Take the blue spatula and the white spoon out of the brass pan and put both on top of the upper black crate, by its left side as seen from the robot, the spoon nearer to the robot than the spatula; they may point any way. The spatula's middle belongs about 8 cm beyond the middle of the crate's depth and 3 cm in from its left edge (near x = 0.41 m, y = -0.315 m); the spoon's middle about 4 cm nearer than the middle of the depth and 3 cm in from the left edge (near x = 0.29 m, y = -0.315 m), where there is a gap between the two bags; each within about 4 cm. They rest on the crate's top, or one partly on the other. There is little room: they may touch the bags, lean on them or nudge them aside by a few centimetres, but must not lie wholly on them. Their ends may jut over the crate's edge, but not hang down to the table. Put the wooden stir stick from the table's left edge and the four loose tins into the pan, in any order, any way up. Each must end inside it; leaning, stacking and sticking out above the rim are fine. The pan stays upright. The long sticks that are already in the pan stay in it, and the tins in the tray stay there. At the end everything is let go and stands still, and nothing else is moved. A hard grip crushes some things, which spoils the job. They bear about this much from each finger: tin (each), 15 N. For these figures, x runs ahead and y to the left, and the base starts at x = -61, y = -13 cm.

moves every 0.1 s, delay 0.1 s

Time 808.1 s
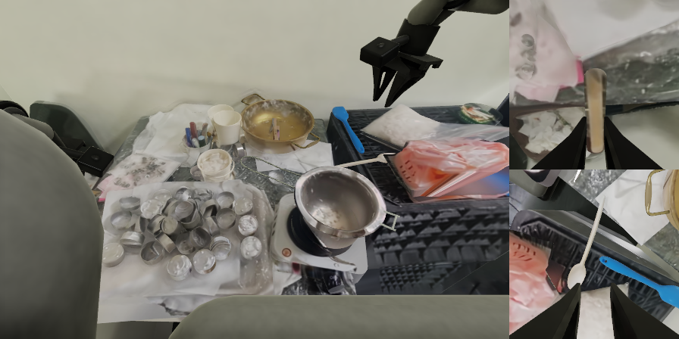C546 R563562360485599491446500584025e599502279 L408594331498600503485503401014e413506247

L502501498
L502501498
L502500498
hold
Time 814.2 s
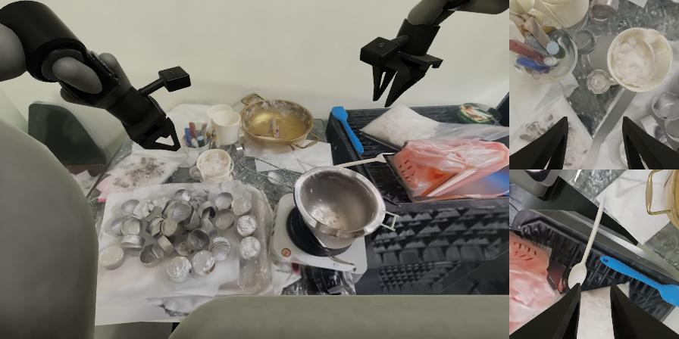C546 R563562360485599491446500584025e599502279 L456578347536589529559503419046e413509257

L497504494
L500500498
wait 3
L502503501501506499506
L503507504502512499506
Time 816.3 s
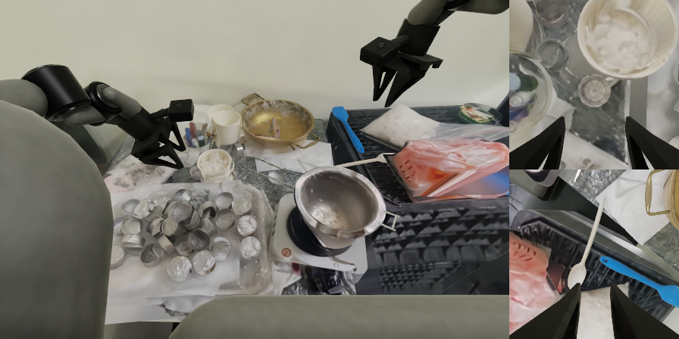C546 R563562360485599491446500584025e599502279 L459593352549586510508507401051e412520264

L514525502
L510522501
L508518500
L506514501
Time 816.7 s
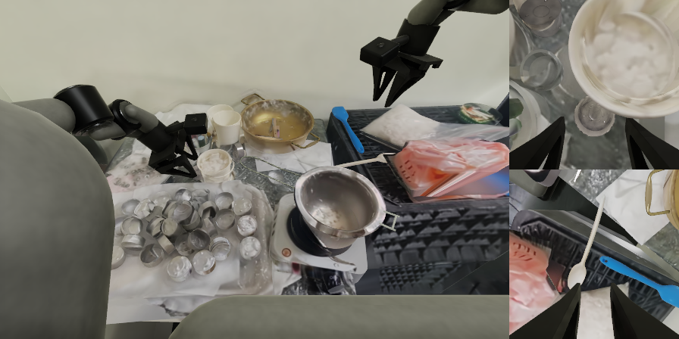C546 R563562360485599491446500584025e599502279 L465601352550586510507507401051e413525267

L505513501
L503509500499499501495
L500505500499499501495
L499502500499499501495
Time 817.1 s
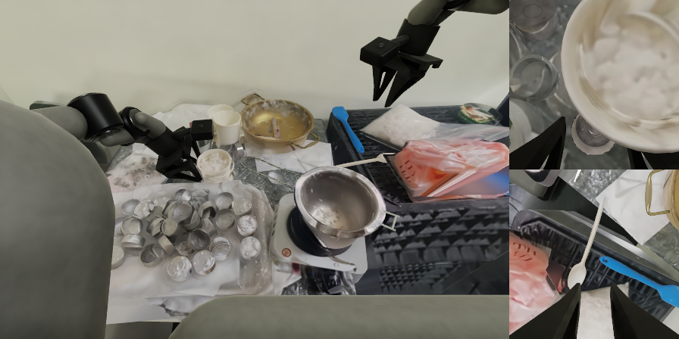C546 R563562360485599491446500584025e599502279 L467605353550586510507507401048e413528269

L498501500500499501495
L499501500500500500495
L499502499500500500495
L499501499500500500495
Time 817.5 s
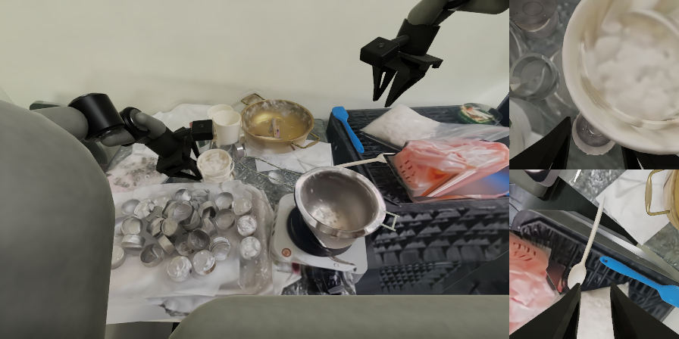C546 R563562360485599491446500584025e599502279 L466605353550586510508507401040e413528269

L499501499500500500495
L500500500500500500495
L500500500500500500495
hold
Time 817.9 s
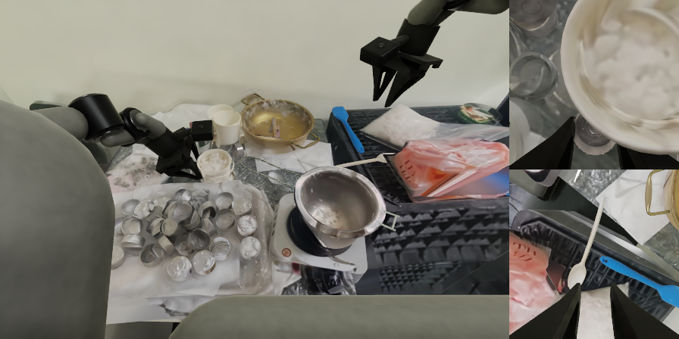C546 R563562360485599491446500584025e599502279 L466605353550586510508507401034e413528269

hold
hold
L496493500500500500509
L492486499
L485475497
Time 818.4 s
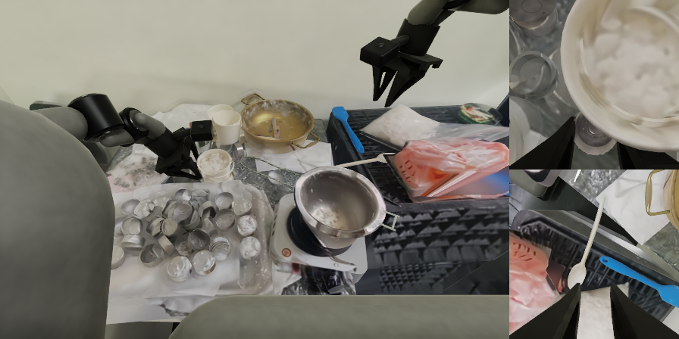C546 R563562360485599491446500584025e599502279 L465605353549586510508507401034e413527269

L482466496
L484467497
L487472498
L495484497
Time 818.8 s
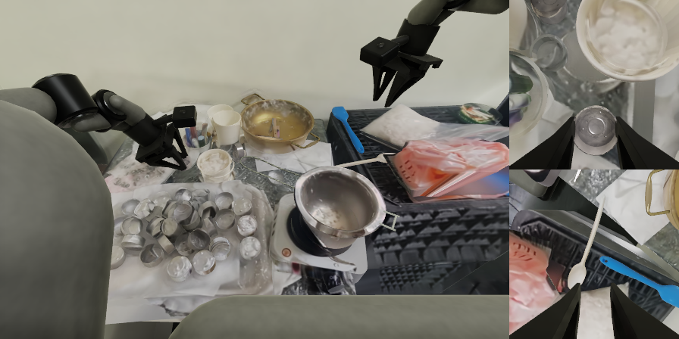C546 R563562360485599491446500584025e599502279 L458595352549587510509507401034e412521264

L500492498
L503496499
L503496499
L503496499
L503496499
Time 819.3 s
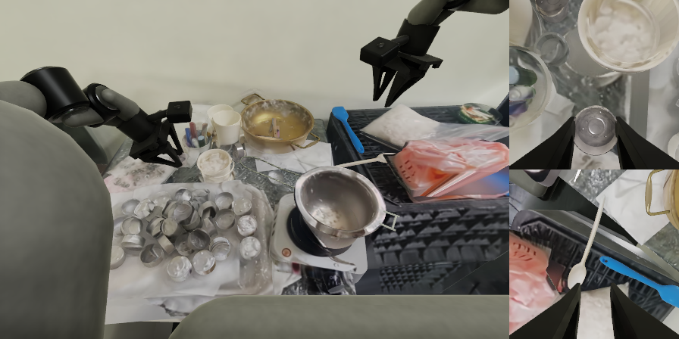C546 R563562360485599491446500584025e599502279 L457593351549587510509506401034e412519263

L502496500
L501497500
hold
hold
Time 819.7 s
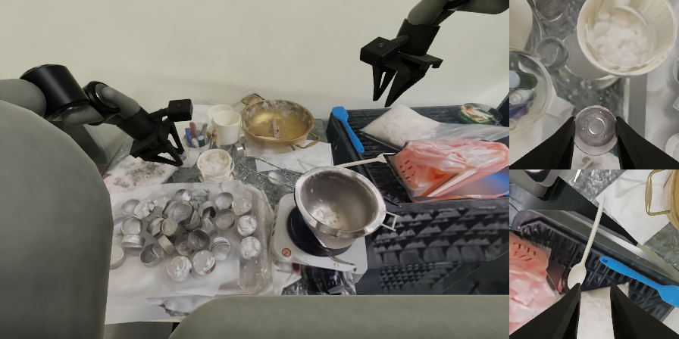C546 R563562360485599491446500584025e599502279 L458592351549586510508506401034e412519263

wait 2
L506488505500497499500
L513476509500494499500
L525461519502491498500
L537454526503489497500
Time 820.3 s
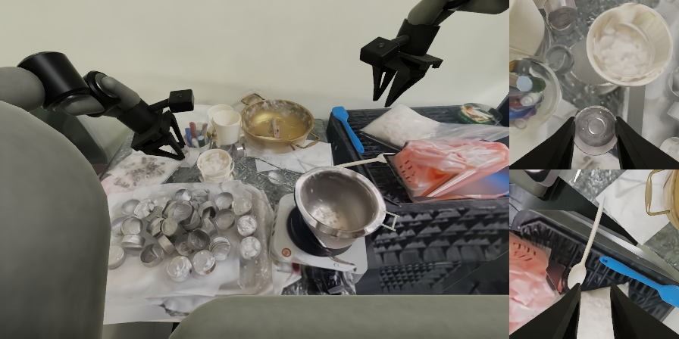C546 R563562360485599491446500584025e599502279 L462584354550586512516505401034e413518265

L549465533503487496500
L557477537503486496500
L562491538502486495500
L561498538502487495500
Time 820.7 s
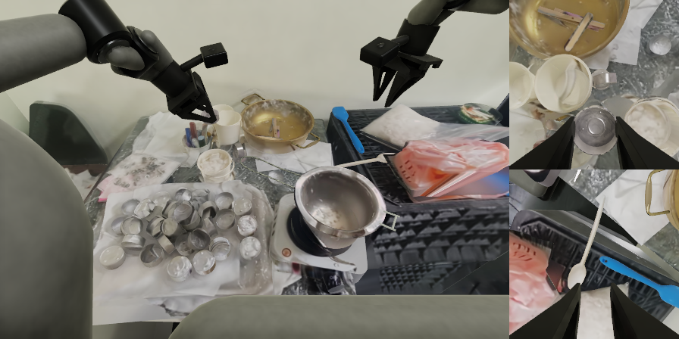C546 R563562360485599491446500584025e599502279 L479572366551582525533508406034e418519275

L561501538502487496500
L562502538502487496500
L563510536501486495500
L562517534501486495500
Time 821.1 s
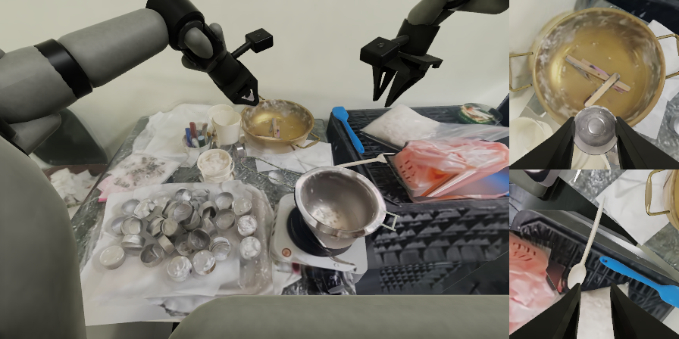C546 R563562360485599491446500584025e599502279 L501572382549578538552509415034e432530293

L555535528500487496500
L548547524500488496500
L533550516500490497500
L523545510500492497500
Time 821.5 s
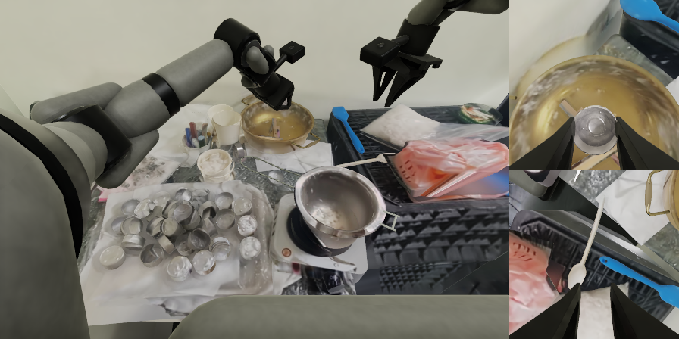C546 R563562360485599491446500584025e599502279 L520585394546575548567506426034e450543303

L512535505500496499500
L504530503
L501523501
L502520499
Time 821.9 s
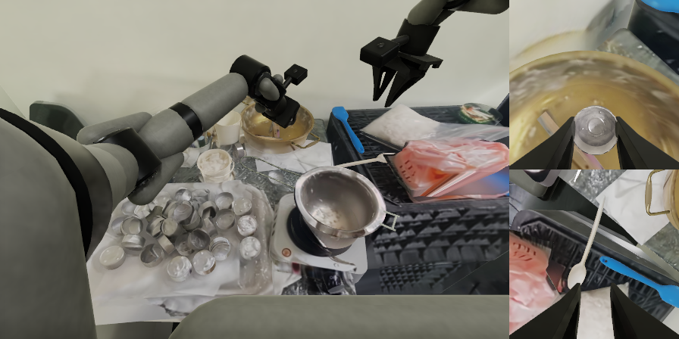C546 R563562360485599491446500584025e599502279 L523597397544574551571505430034e456551304

L503514497499500500514
L502508498500500500509
L502503499
L501503499
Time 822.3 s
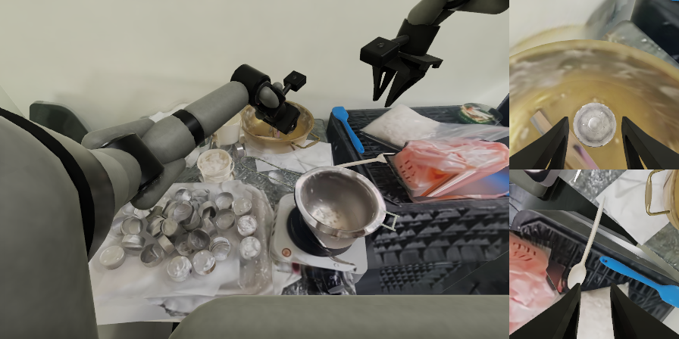C546 R563562360485599491446500584025e599502279 L523601397544574551572505430044e456553304

L501504499
L501504499
L501503499
L502501499
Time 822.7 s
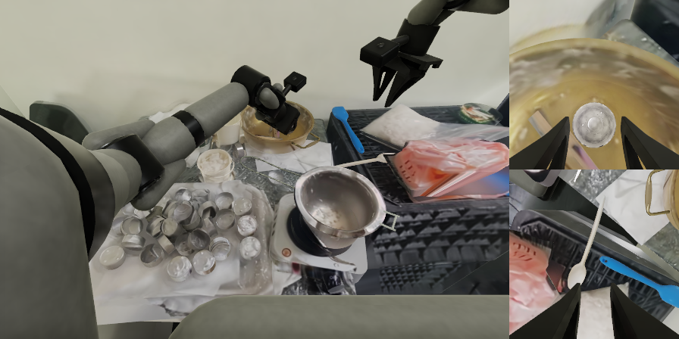C546 R563562360485599491446500584025e599502279 L523601397544574551571505430043e457553303

hold
hold
hold
hold
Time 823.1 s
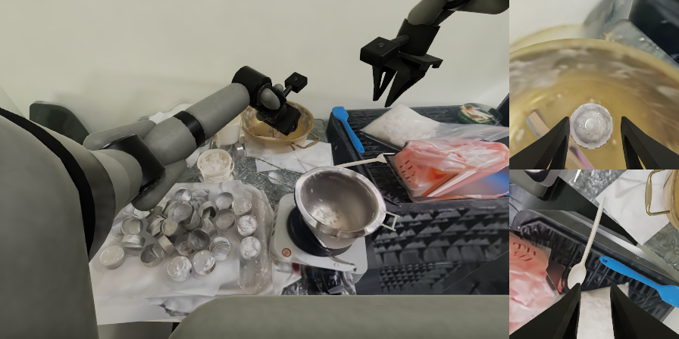C546 R563562360485599491446500584025e598503279 L524601396545574551571505430043e457553303

hold
R490505498498501502522 L499487500
R479509496497503504522 L498475499
R461517493496504508513 L486463493498502502500
R450525491495505510500 L471456492497503505500
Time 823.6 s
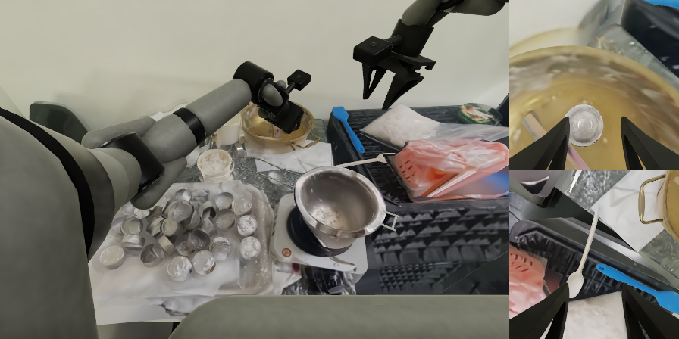C546 R557563360481598490449499586045e598503280 L525597394545574549570505429043e455551303

R445529489494506511500 L457453488495504507500
R444528489494507511500 L454452483494505507500
R447525489494506511500 L449455480494506508500
R452524490494505510500 L446459479494506508500
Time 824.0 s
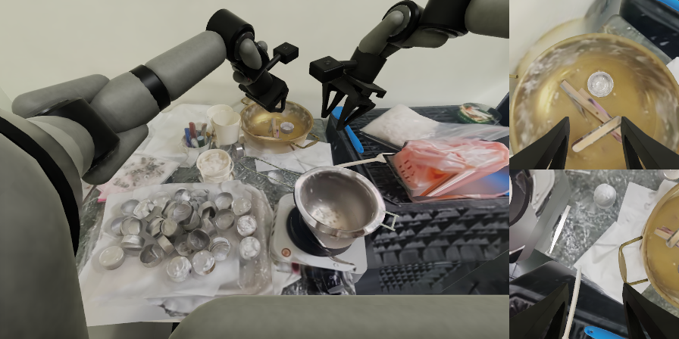C546 R536573356465593486457498590046e596507284 L511579389542581541564506424043e445537301

R466519493495504507500 L442470475493506509500
R477514495497503504500 L438476474494506509500
R489506498 L436484473494505509500
R497503499 L435488474495505508500
